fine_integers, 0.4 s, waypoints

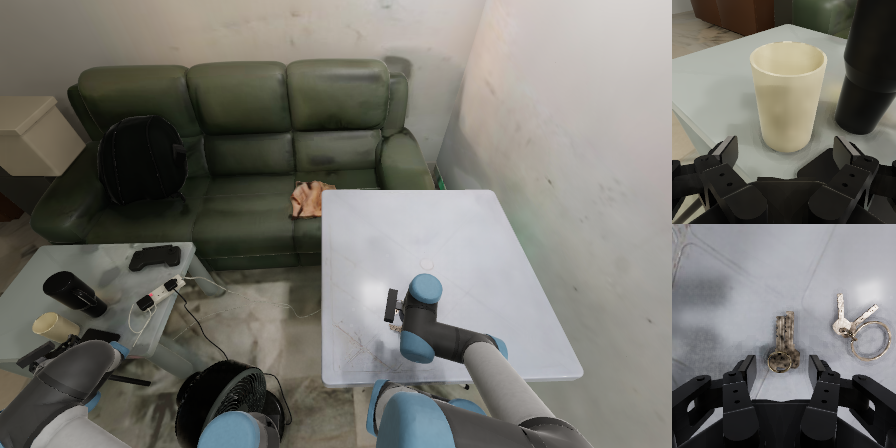R 282 -202 308, 1 0 -100, 96 -29 1, 48. L 347 1054 96, 66 56 -50, 64 -77 0, 85. Camera -43 27 1259, 62 -2 -78, -4 -100 0
28174,-20242,30786,25145,18731,92,4763,34693,105427,9633,-23114,-8450,-13346,8491

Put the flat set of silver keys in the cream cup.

28054,-20272,30424,25222,18781,46,1156,37511,107428,6281,-23114,-8453,-13357,8491
